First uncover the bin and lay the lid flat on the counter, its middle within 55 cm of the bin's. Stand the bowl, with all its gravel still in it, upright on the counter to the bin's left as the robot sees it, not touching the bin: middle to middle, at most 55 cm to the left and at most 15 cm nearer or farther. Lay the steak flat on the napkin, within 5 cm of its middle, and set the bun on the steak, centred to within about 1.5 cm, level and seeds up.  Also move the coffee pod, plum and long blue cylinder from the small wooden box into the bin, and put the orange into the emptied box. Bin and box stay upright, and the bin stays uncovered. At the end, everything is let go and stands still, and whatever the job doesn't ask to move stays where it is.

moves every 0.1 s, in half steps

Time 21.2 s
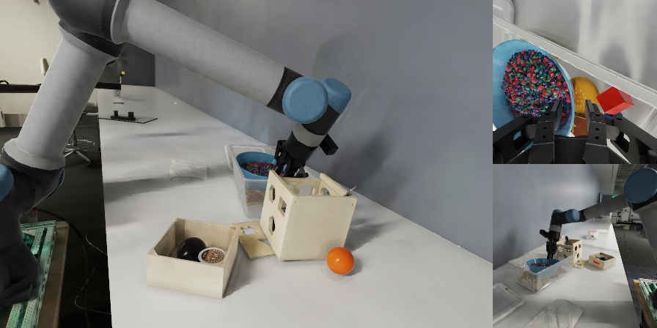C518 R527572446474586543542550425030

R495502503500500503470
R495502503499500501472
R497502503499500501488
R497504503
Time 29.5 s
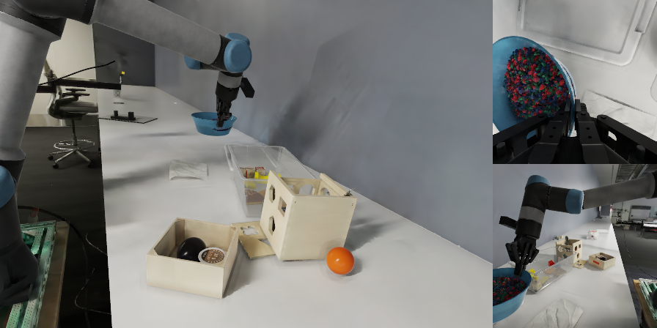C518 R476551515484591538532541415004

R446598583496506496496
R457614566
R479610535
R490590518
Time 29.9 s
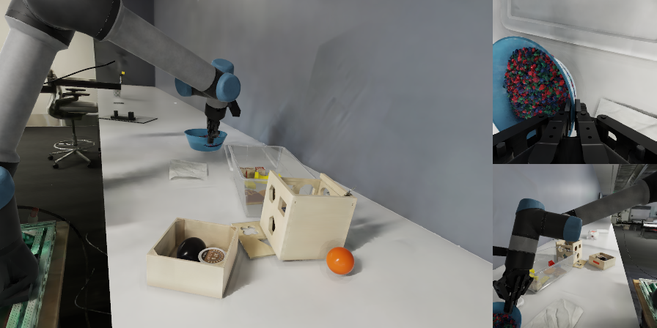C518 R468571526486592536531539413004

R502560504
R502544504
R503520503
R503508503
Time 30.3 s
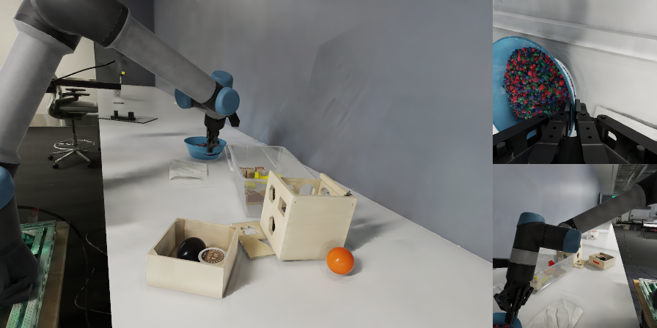C518 R468578526486592536531539413004

R504498501500502500520
R503496500500502500520
R503496500500500500520
R503496500501500499507
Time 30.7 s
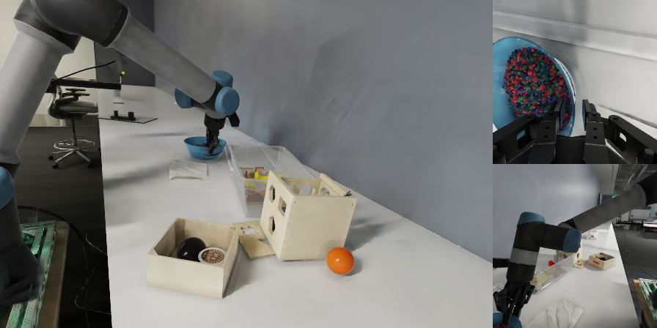C518 R468578526486592536530539413024

R504496501
R504496501
R504496501
hold
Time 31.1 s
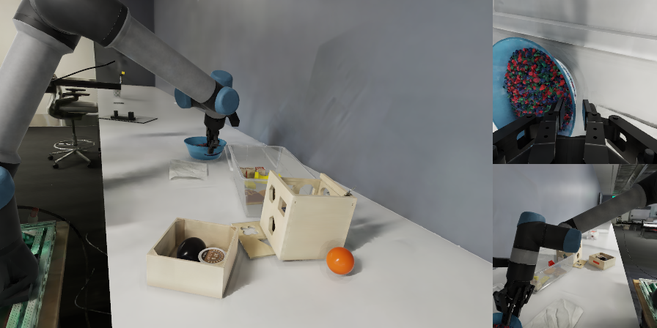C518 R468578526487592537530539413024

hold
R506470490
R510444477
R525410447497502500500
R535400427494502500500
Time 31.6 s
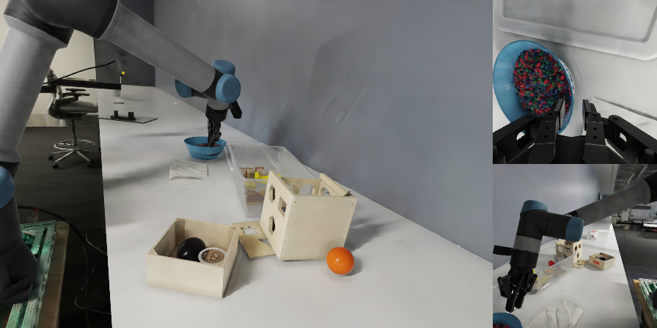C518 R471567520486592536530538413024

R549406402489506501500
R556424389486506501500
R563454377483510501540
R567470373482510500540
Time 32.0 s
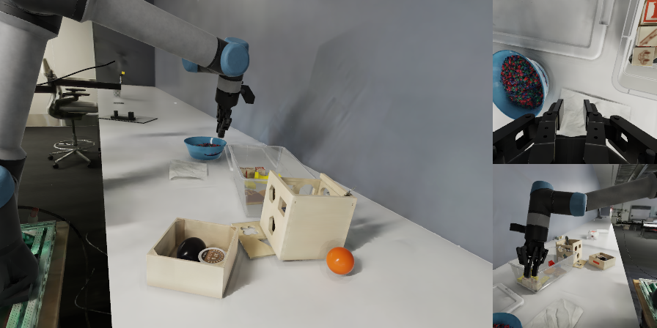C518 R481555500487595527526530408033

R569492371479512500540
R570502370477510501540
R571514371477512501534
R571518371477512501521
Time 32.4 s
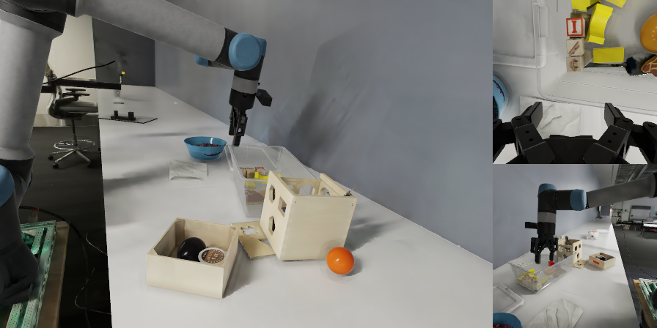C518 R493556476488598514519517403081

R570524372477512501509
R569526371476512503500
R563542377479510503500
R558556383479510503500
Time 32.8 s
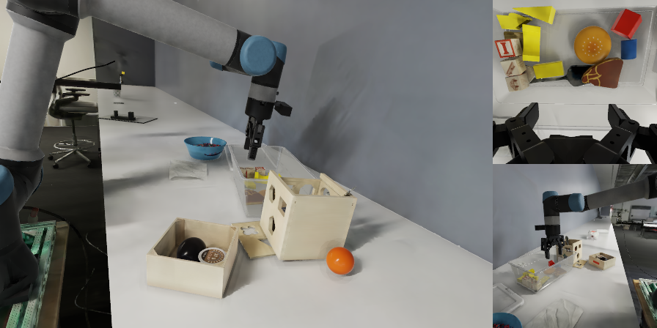C518 R505561453487599501512503401085

R536568420486506501500
R518570452492506501500
R502548483
R499524492
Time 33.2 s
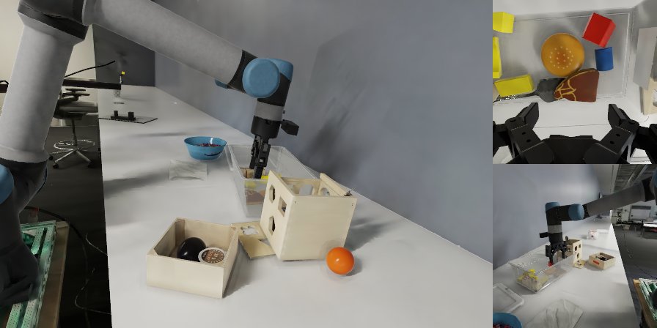C518 R509571445487599497509498400085

R500506497
R500506497
R500506497
hold
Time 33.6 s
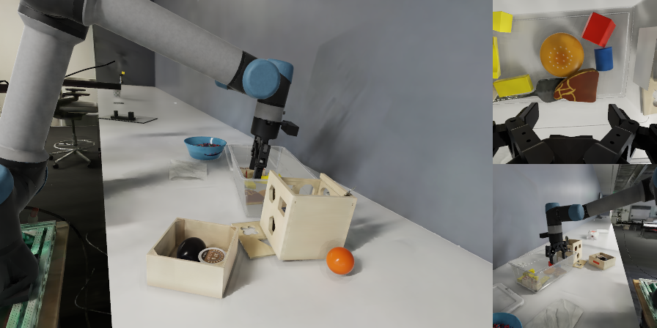C518 R509571445487599497508498400085

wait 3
R496530496511494502500
R491560492521490503500
R487580494520490504500
R487574499511494502500
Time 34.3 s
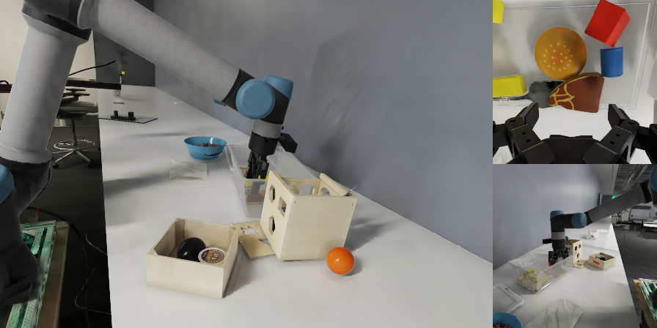C518 R507582444485599506513508401085

R492558503
R495542503
R497520503
R496508502
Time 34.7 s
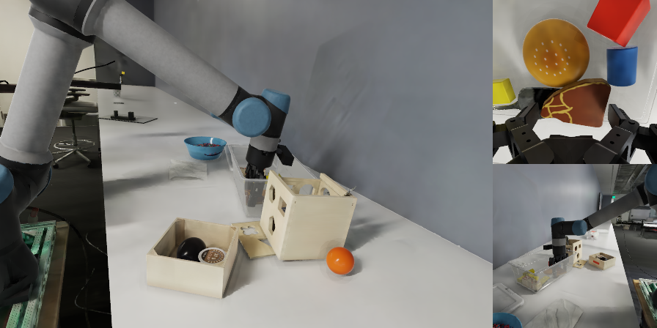C518 R506589444485599507514509401085

R499496501500500500460
R499492501500500500460
R500490503500500500460
R499488501500500500460
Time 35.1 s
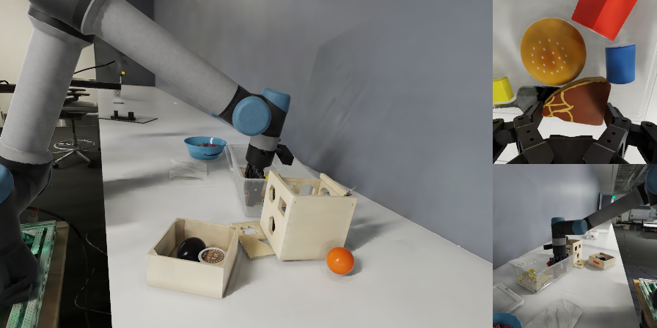C518 R506588444484599507514509401073

R500490503501500499460
R499492501501500499460
R500494503
R500494503
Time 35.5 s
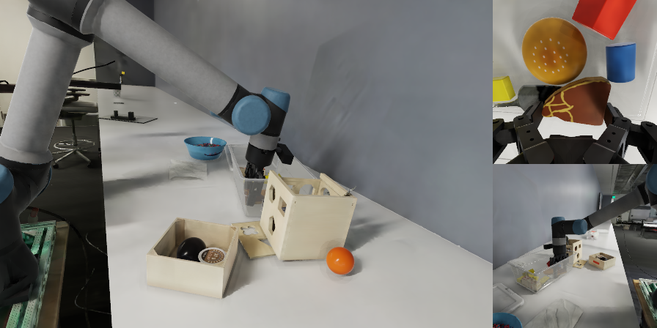C518 R506588444485599507514509401073

R500494503
R500494503
R501496501
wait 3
R500468500
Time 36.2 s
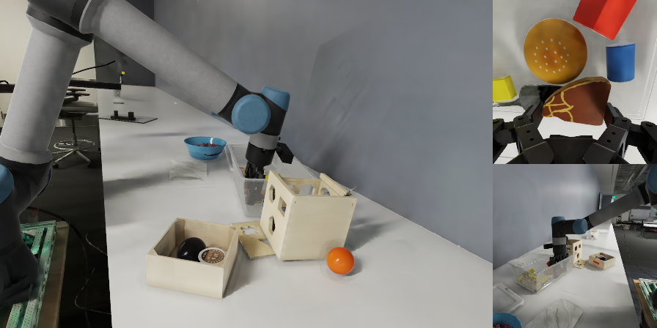C518 R506587444485599507514509401073

R500436500
R501390501
R501370501
R499354501
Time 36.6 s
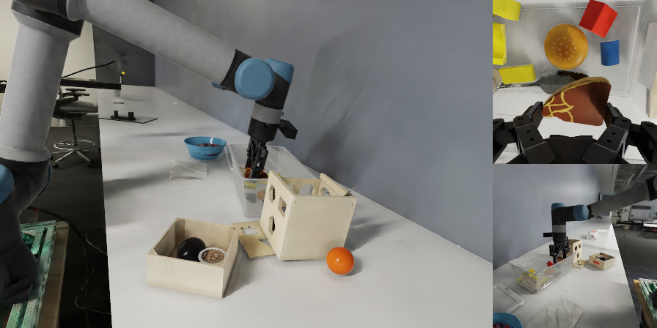C518 R506568444485599507514509401073

R499354501
R487356512
R477358523497500500490
R448384547
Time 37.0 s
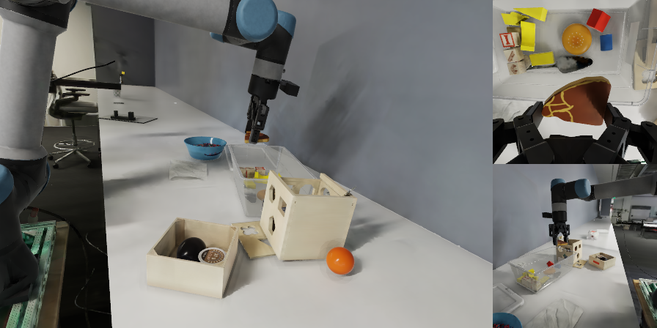C518 R503542446485599506514508401073

R428406567495500503490
R405456587495500503490
R398490594493500505490
R394528596495500503490
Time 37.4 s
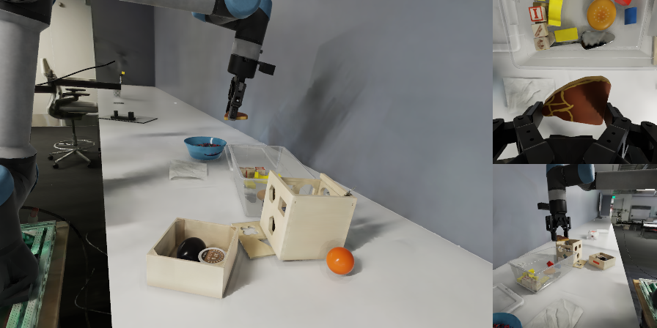C518 R486534462482598503513505401073

R397544593493500505490
R399560590495500503490
R403568588493500505490
R407582584495500503490
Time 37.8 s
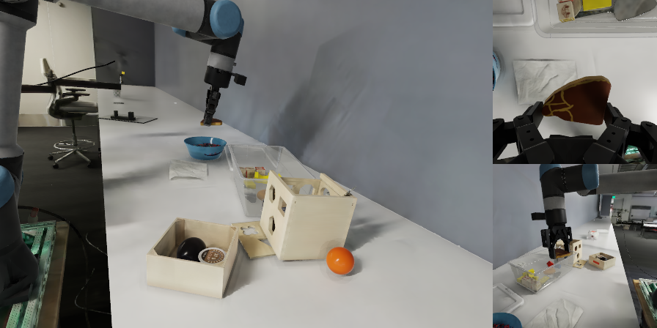C518 R468544478480598499513502401073

R411590579493500505490
R419606570495498503490
R429618562495498503490
R445632547
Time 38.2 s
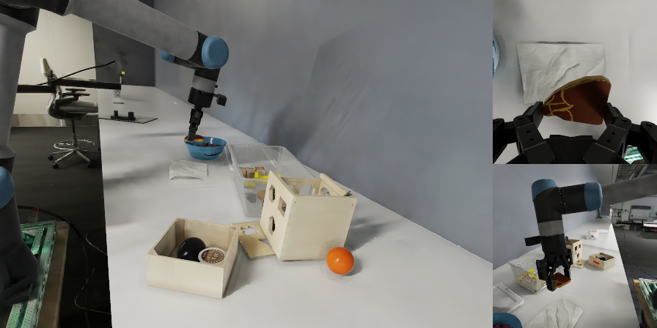C518 R454562491479598497514499401073

R456640538497500503490
R473628521
R485612511
R493578502
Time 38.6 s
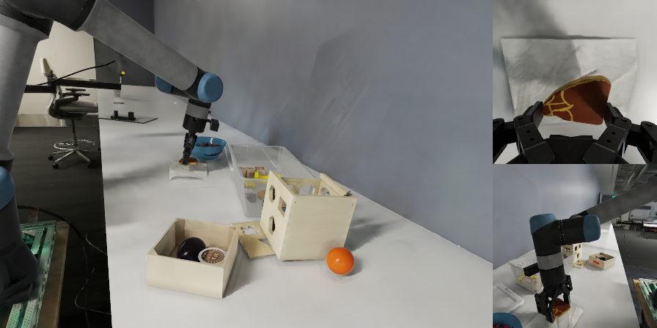C518 R450583495479598496514499401073

R496556499
R496528499
R497516500
R499506499497500500514
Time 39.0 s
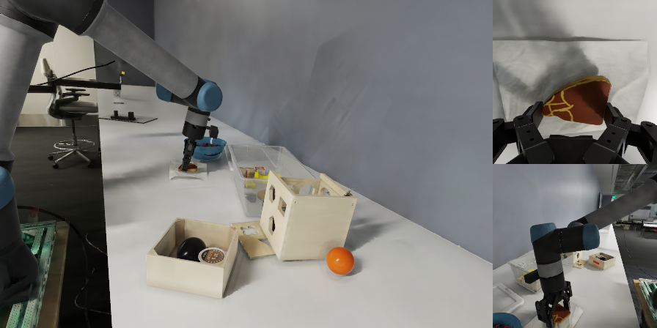C518 R450588495478598496514499401073

R499504499497500500512
R499504499499500501512
R497504500499500501506
R497504500
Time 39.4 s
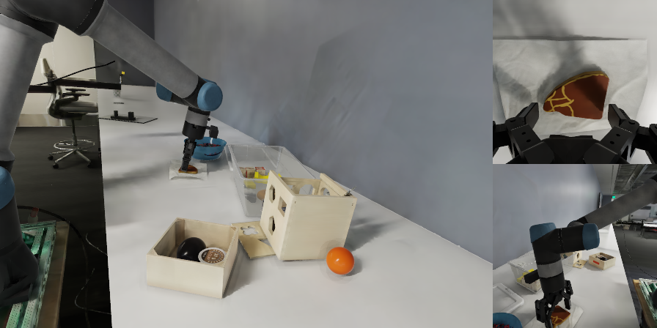C518 R449587495478597495514498401085

R500504500
R500506500
R500504500
hold
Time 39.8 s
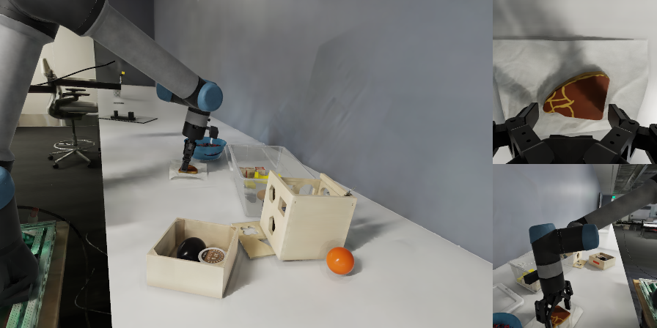C518 R449588495478597495514498401085

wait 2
R501470499
R501436499
R521394489501506499500
R538374478501510496500
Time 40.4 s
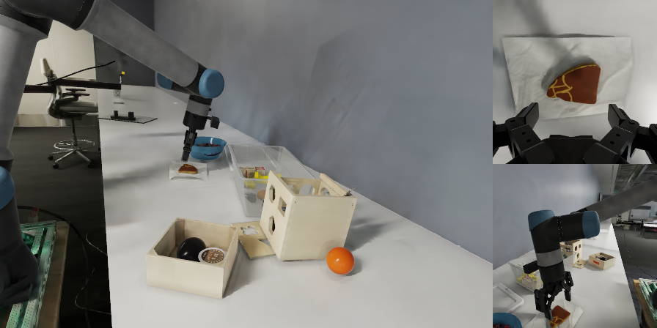C518 R451576494478597495512498401085

R574380456501518493500
R593400443501522490500
R616432429499528489500
R622450426499530489500
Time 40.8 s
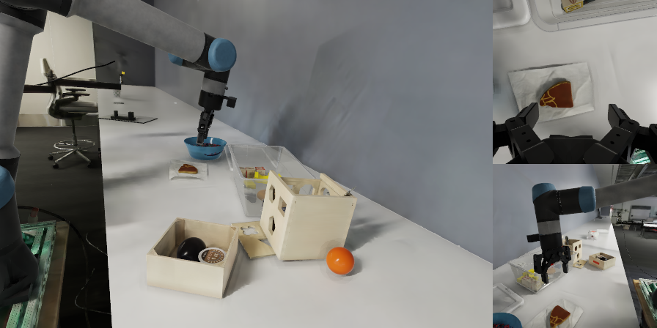C518 R468560484483599497498497400085

R628472421499530489500
R628484421501530487500
R631492421499532486500
R631496421499532486500
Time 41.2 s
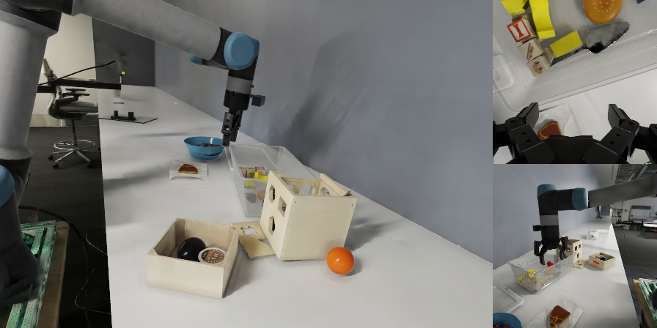C518 R491557469490600499478497402085

R631502421499532489500
R631506418499532489500
R623530425499530489500
R616552429499528489500
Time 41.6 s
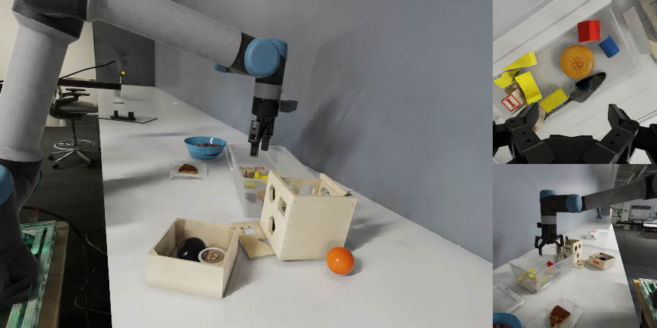C518 R514561456498600500460499408085

R575570454500518494500
R541572472500510497500
R511546491
R507520493
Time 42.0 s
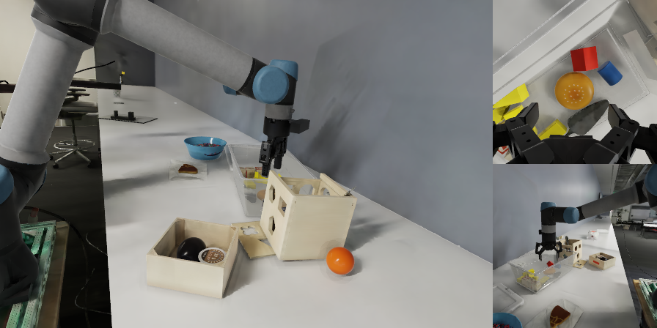C518 R522571451500600500454500411085

R503502497
R501502496
hold
hold
hold
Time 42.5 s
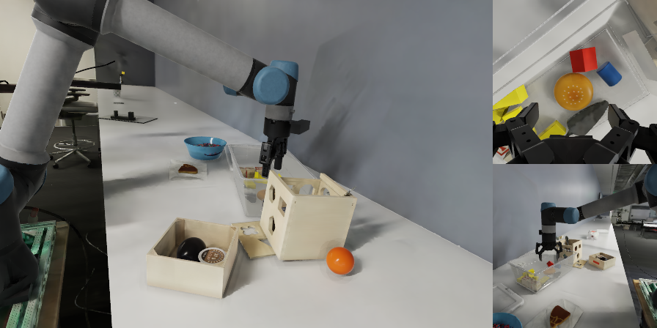C518 R522571451500600500454500411085

hold
R501530501
R500562503
R499582504
R497582503
